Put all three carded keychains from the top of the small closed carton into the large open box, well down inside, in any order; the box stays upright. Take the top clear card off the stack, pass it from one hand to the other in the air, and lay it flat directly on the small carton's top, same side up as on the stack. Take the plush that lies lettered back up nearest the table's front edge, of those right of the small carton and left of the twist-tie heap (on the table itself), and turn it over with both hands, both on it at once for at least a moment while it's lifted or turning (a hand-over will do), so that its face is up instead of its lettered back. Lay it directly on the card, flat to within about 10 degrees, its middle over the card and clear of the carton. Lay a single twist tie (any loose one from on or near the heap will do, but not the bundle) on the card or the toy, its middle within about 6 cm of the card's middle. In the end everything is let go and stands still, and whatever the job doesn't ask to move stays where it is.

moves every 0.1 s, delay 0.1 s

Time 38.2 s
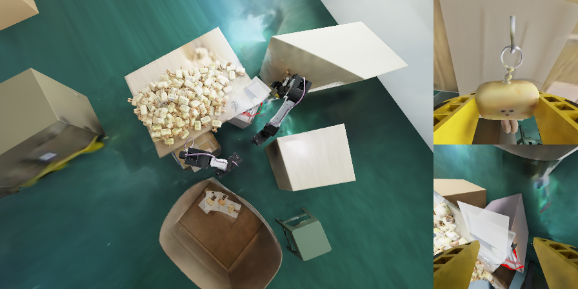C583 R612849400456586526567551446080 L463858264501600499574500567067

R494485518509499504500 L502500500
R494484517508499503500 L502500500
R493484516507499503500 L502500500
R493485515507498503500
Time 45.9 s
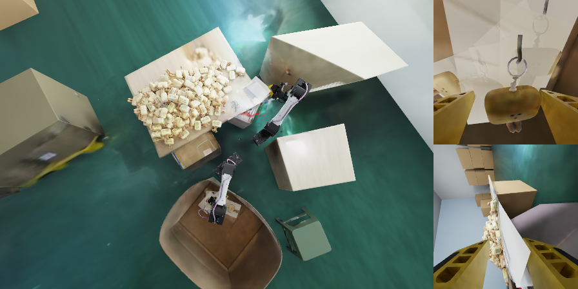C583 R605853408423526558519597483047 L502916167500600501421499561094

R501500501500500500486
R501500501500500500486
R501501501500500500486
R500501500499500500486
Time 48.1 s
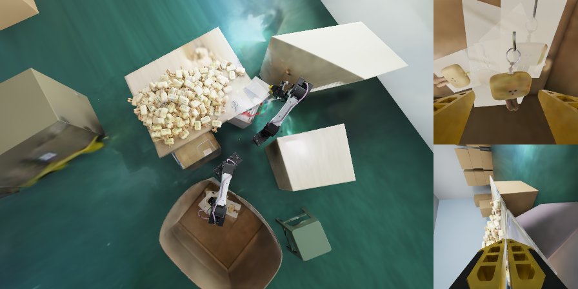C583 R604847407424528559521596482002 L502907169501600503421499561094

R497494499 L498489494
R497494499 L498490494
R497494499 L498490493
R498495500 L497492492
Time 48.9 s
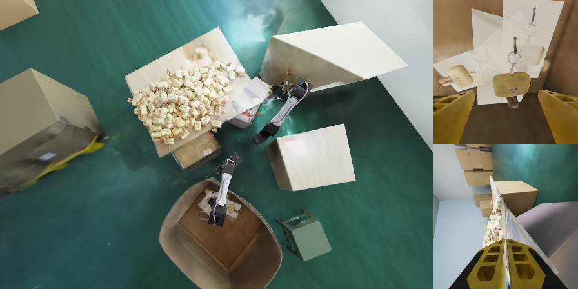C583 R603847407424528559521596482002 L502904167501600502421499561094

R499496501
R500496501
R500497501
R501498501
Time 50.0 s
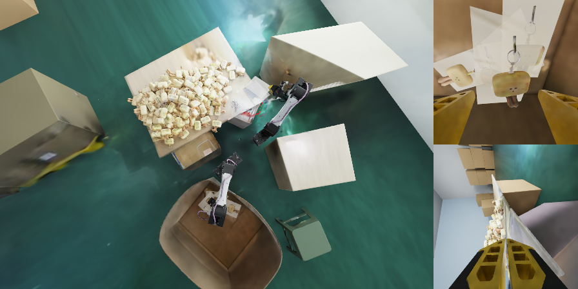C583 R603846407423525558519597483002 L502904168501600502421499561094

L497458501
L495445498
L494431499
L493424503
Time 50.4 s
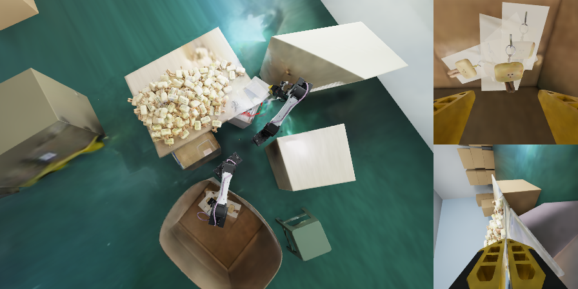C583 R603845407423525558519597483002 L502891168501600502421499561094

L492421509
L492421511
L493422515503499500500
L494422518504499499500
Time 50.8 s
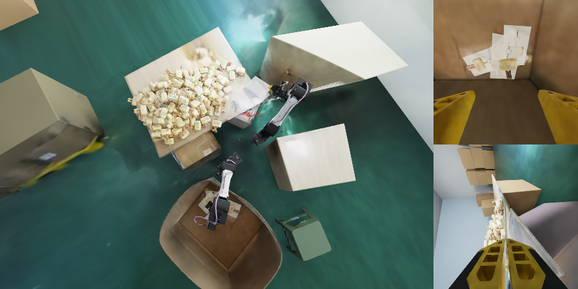C583 R603845407423525558519597483002 L499863167499600497421501562094

L492424524506500499500
L489426528506502498500
L484429534507504498500
L480429536507505498500
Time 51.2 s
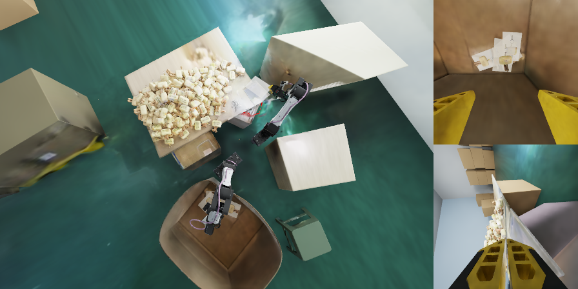C583 R603845407423525558519597483002 L496837170499600496422502563094

R496493498499499500500 L473433539506506498500
R492486496 L469436542505508498500
R483475493499497499500 L466447551505510498500
R474468489498496499500 L466455556505511497500
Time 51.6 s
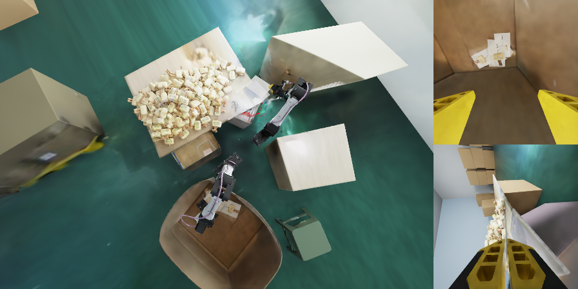C583 R603842407423525558519597484002 L486815181499600497430501571094

R464462485496494500500 L464468562504512497500
R459459482495493500500 L461475565503512498500
R454462477494492499500 L461483568502513498500
R450466472492491499500 L462488570501514497500
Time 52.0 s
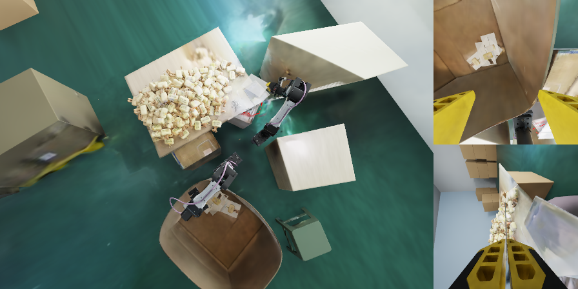C583 R592826404419525552521597487002 L472804200499600499444500583094

R445473465491490499500 L470495574499517495500
R441478461489488499500 L477498576496520493500
R438484456489487498500 L491501576490524491495
R437487454489486498500 L500502574485527491495
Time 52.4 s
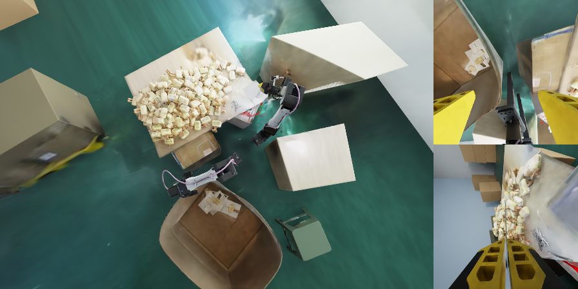C583 R573813394412527539524596488002 L460801226502600497469504595093

R437489452489486497500 L513503570479531492493
R439489454489487497500 L520502564476533494500
R439491455489487496500 L527500556473535498494
R440493458490487496500 L528498549472536503495
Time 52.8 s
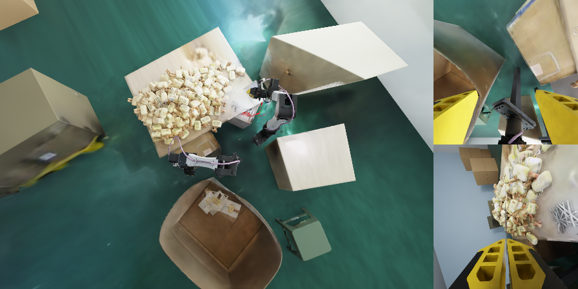C583 R550805378406530518528595487002 L463802254504597478512522597085

R440498459491487495500 L530495542473537509493
R440502460491487495500 L530492537474538513495
R439506460492487495500 L529489533477539518494
R438508462493487495500 L528487531479540521500
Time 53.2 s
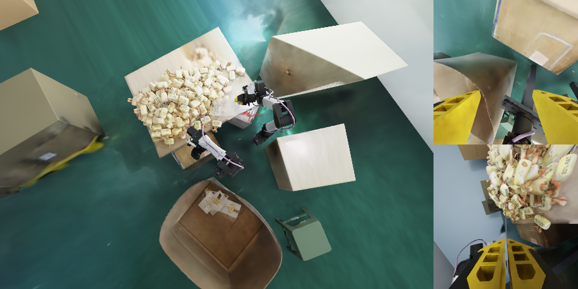C583 R528801360406533493534593486002 L475802272481589459553545572077

R438509463494487496500 L528484528483542525494
R436510465494487496500 L528482528487543527495
R437508469495488497500 L530480527493544529493
R438505470497488498500 L531478528497545530495
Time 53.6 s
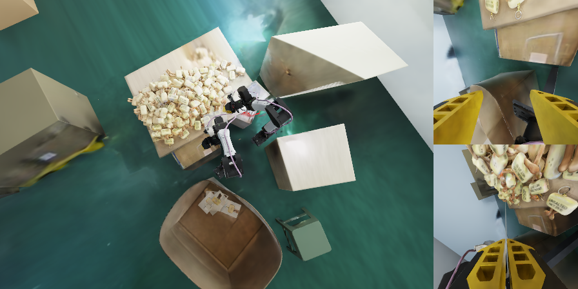C583 R509803342412536468542590486002 L488799285442575468569566530069

R447506468498490499500 L530478526501543529495
R454508466498491499500 L528477524504541527500
R466510468499494499500 L523478520506534523500
R473511471499496499500 L520480517507528520500
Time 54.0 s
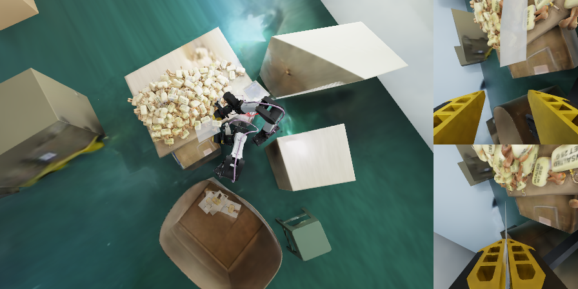C583 R493804328420535451545589490002 L500795293419559506559581497063

R481510479 L509484511505517515500
R484510484501500500500 L501488506503508511500
R488508494502502501500 L496491503502502507500
R491509501502503501500 L496493502501501506500
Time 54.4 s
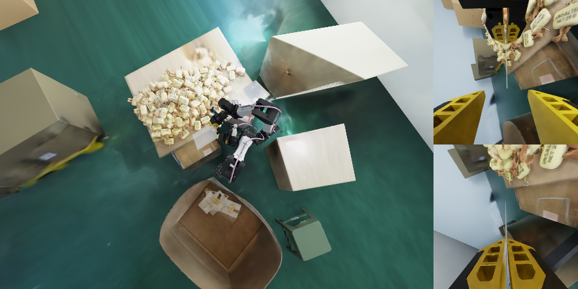C583 R489805318424535445547588491002 L505792297417550524549587491063

R493509506502504501500 L496494501500501505500
R495509506502504500500 L497494501500501505500
R495510505502503500500 L497495501500501504500
R496510505503503500500 L498497500499501503500
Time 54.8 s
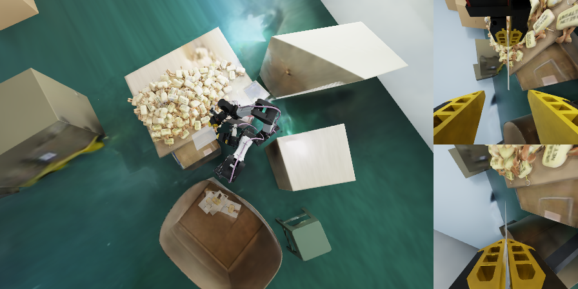C583 R488805318423534446546588490002 L504791297415547525547588492063

R497509504502502500500
R498505502
R499502501
hold
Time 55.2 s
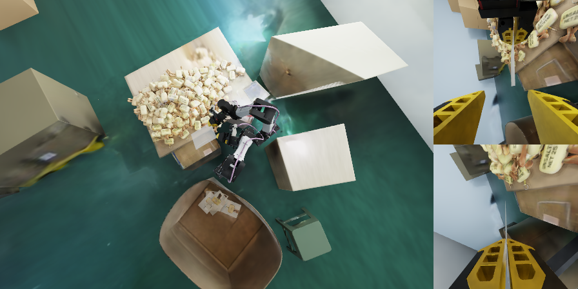C583 R487807319422535448546588491002 L504790297415545526545589491063

hold
R501502499
R501502499
R501501499
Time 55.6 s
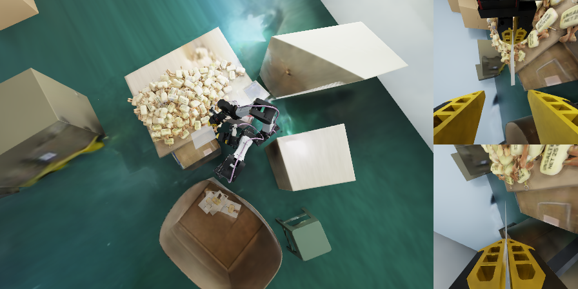C583 R486807319422535449546588491002 L504790297415545525545589491063

hold
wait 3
L497504502500500500493
L494507503500500500493
L490510505501500500491
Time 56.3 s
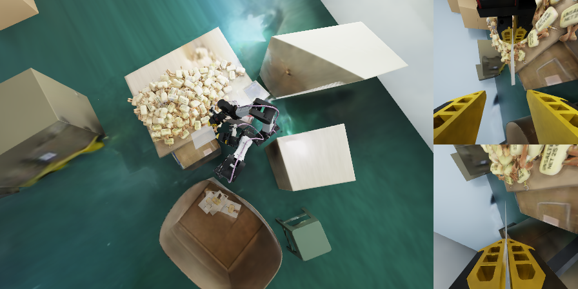C583 R486807319422535449546588491002 L503791297414545525544589490058

L489511508502500499494
L487511511504501499492
L486511514505501499495
L487509515505502499495
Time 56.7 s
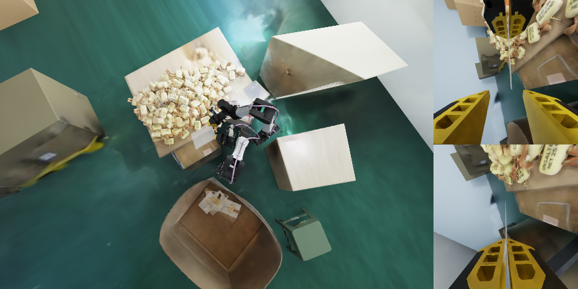C583 R486807319422536449546588491002 L499796296414546521544589488048

L488507517505503499500
L491504516506503499500
L493502516506503500500
L497499514506502500500
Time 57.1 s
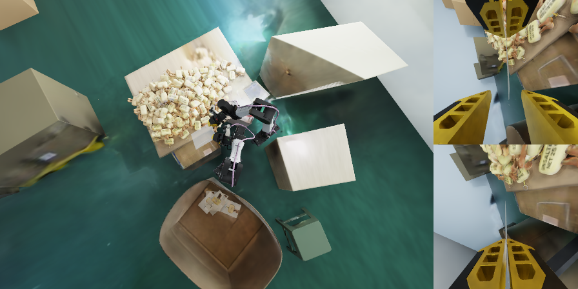C583 R487807319422536448546588491002 L494800297414547522545588487044

L499497512506502500500
L500495510506501500493
L499495508506500500493
L499495506505499500486
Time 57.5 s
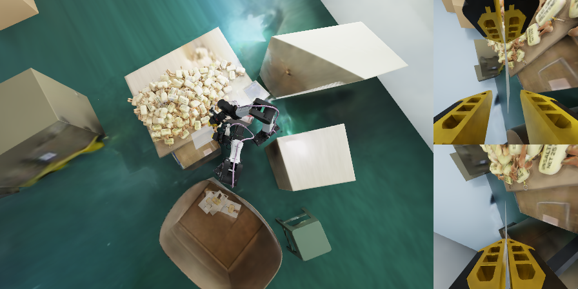C583 R487807319422536448546588491002 L494800299415547524545588486039

L499495506506499500486
L500496505505500500486
L500496504504500499486
L500498502502500500487
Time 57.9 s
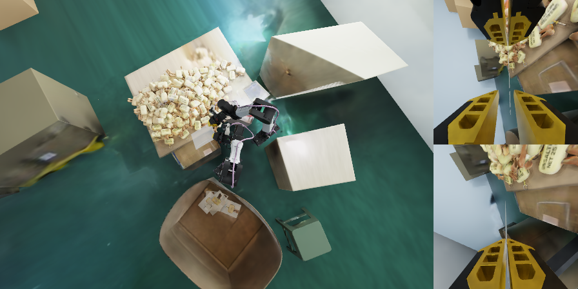C583 R487807319422536448546588491002 L494799300415546525545589489019

L500499501501500500490
L499499501500500501493
R501502500 L499498500500500501495
R502503499 L499498500
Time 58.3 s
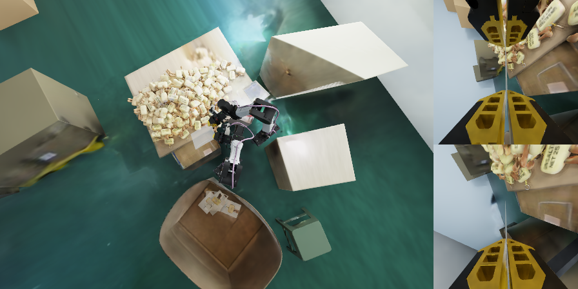C583 R486806319422535448546588490002 L494800300416547525546588490002

R502503499 L499498500
R502503499 L499498500
R502503499 L499498500
R502503499 L499498500
R502503499 L499498500
R502503499 L499498500
R502503499 L499498500
R502503499 L499498500
R502503499 L499498501
R502503499 L499498501
R501503499 L499498500
R501503499 L499498500
R501503499 L499498500
R501503499 L499498500
R501503499 L499498500
R501503499 L499498500
R502503499500500499536
R502503499500500499536
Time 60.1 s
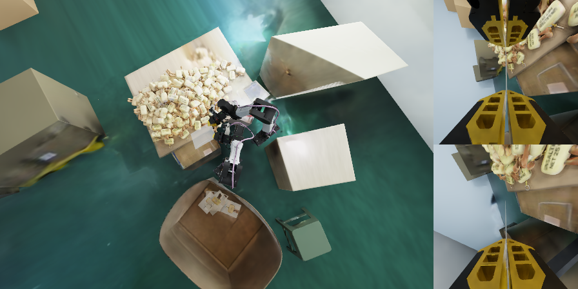C583 R486806319422535449545589492008 L494799301415547526545588490001

R500500500498501498522
R495494503497502500500 L502503501502499497499
R495494503497502500500 L502504501502499497499
R495494503497502500500 L502503501502499497499
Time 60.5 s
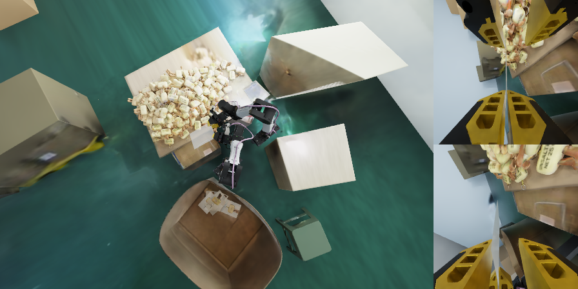C583 R488808318423537448546588494037 L493798300414545525543590488001

R495495512498502500506 L502503501502499497499
R495496521500502501506 L502503501502499498499
R499496536505504501509 L503504501
R504497548510506502506 L503505500
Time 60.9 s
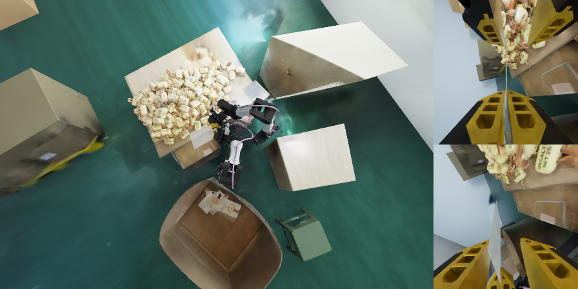C583 R488808320423538448548587491043 L493798300414543525543590491001

R514498559517509501508 L503505500498501497499
R520496564523511500505 L503505500497501498499
R531493568530513498505 L504508500498499499499
R537488571537514497500 L505512500498497499499
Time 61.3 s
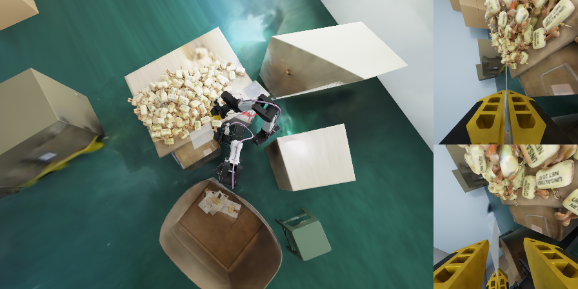C583 R493810337420546462551586495052 L493798300413543525543590492001

R546489569539514493500 L506515500500493501499
R555494565539513488500 L506516498501491502499
R565502556536512482500 L506520497502488504500
R571505550534511478500 L506521494504485506499
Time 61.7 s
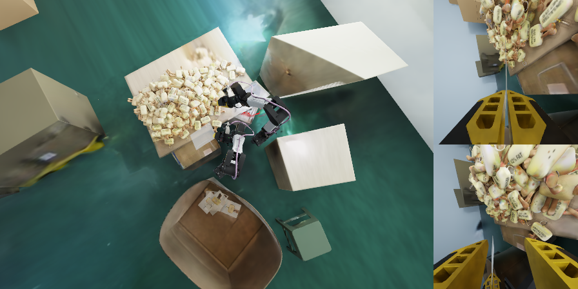C583 R507806358419559493557580515054 L495804301411542518542591493001

R569506540531509477506 L506523493504482508500
R566504534528507476506 L507524492505480509500
R557504526522505479500 L507527489505477510499
R550502522519503481500 L508530486505475510499
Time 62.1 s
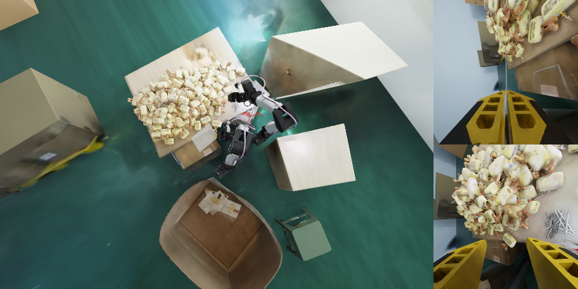C583 R527807370434572519574561528060 L497814303406535504535594501001

R533502514513502487500 L509533483503473512499
R518501509509500492500 L510534480502471513499
R508499507506500496500 L511535478500473512499
R505497507505500498500 L511534477499474512499
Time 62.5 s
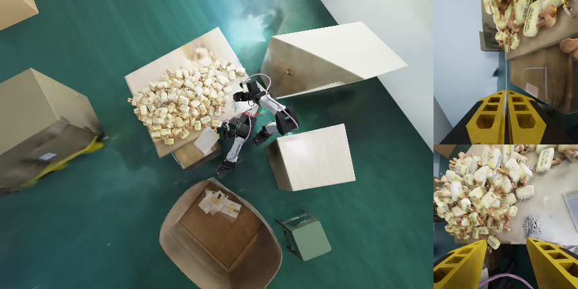C583 R536808373444578527582548532060 L501830304405526484524596515001

R504496507505501499500 L509530476497479510499
R503496507505501500500 L508528477495483509499
R502495507504501501500 L505521477493488506499
R501495506504501501500 L504518479491492505499
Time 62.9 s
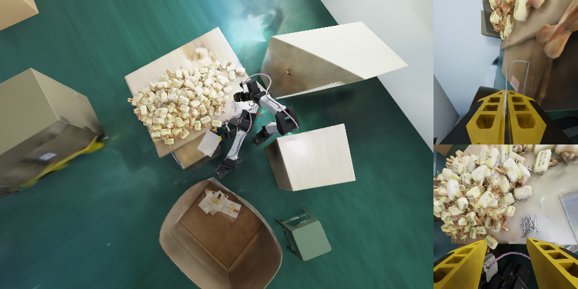C583 R538809373445579528583546533060 L504845302408522469514596525001

R499495505503500501500 L503511481491495504499
R498497503 L502509484491496503499
R498498502 L501506485492496502499
R499499501 L501507487494496502499
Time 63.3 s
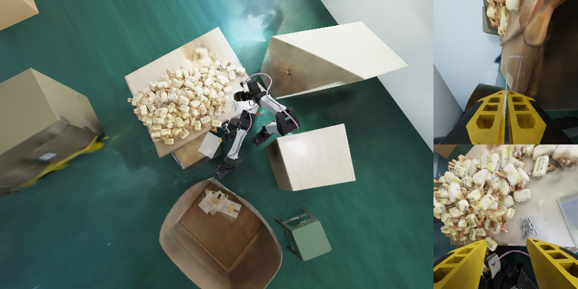C583 R538808374445578530583545534060 L505851300408518466511597522001

L501505487495496501514
L501504487496496501510
L501502487496496501522
L500498487494497502514
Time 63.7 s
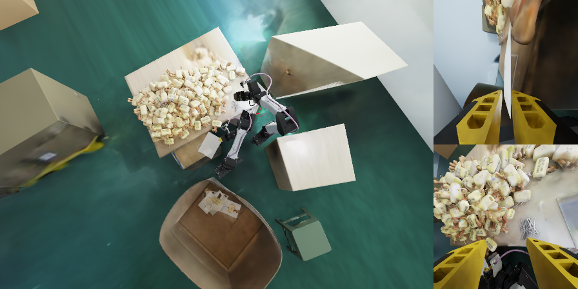C583 R538807375445578531582545534060 L505854300408519465511597523015

L500497487493497502529
L499496486492497502522
L500496486492497502533
L499496486492497502522
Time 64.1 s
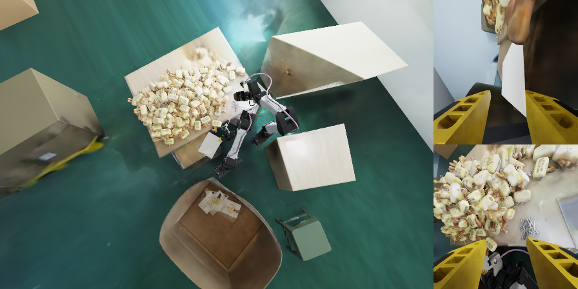C583 R538807375445578531582545534060 L505855300408519465511596524052

L499496486492497502527
L500496487492497502517
L500496487492497502519
L499495486492497502511
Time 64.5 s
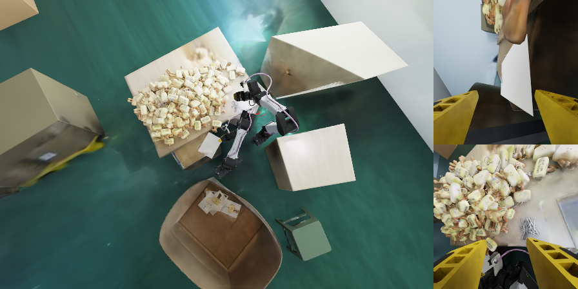C583 R538807375445578531582545534060 L505856300408520465511596525086

L499494486491497502505
L499494485491497502500
L499493485491497502500
L499493487492498502500
